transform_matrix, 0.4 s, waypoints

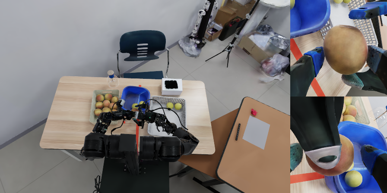R 293 18 176, 40 81 -43, 87 -17 47, 72. L 292 19 168, 36 -81 -45, -38 -57 72, 53. Camera -185 -45 1231, 49 0 -87, 3 -100 2
right matrix: -0.306 0.866 0.395 0.293 0.562 -0.171 0.809 0.018 0.768 0.470 -0.435 0.176; gripper: 0.072
left matrix: 0.850 -0.382 0.364 0.292 0.091 -0.574 -0.814 0.019 0.520 0.725 -0.453 0.168; gripper: 0.053

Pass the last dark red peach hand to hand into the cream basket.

right matrix: -0.099 0.858 0.504 0.316 0.681 -0.311 0.663 -0.059 0.725 0.409 -0.554 0.160; gripper: 0.073
left matrix: 0.890 -0.369 0.268 0.294 -0.066 -0.685 -0.725 0.095 0.451 0.628 -0.634 0.164; gripper: 0.046
